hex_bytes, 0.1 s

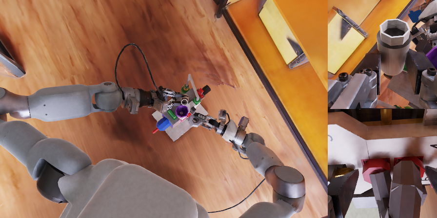R 122 1208 236, -90 0 43, 0 100 0, 74. L 81 1034 262, 92 37 7, -17 58 -79, 24. Camera 1427, 0 98 21, 100 0 0

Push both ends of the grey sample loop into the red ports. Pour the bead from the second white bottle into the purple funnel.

7FB80B7B38008008004247F580480E7F680D8B2FFF
